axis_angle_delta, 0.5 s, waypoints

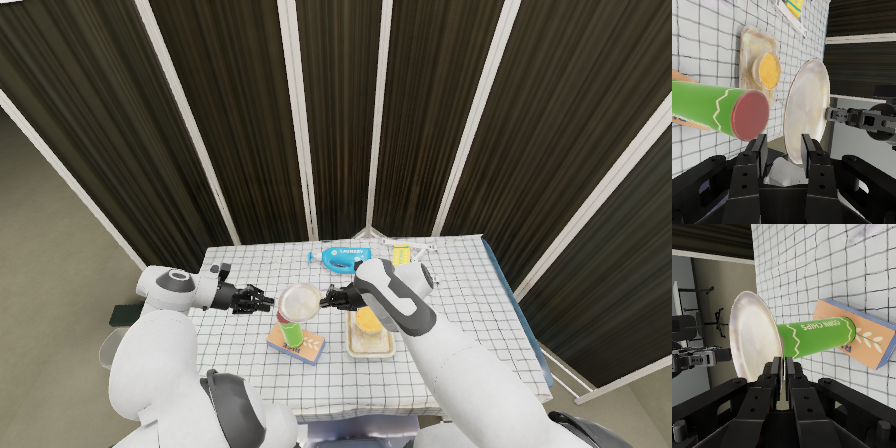R 362 77 318, 11 79 -60, -7 -60 -80, 4. L 352 254 328, 7 -84 -54, 9 -53 84, 30. Camera -84 26 1127, 69 2 -72, 0 -100 -2

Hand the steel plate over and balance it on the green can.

right position: 0.1 0.0 0.0; rotation: 0.36 0.89 0.29 0.1; gripper: 0.0
left position: 1.0 -1.9 -1.4; rotation: -0.11 -0.77 0.63 2.3; gripper: 3.0
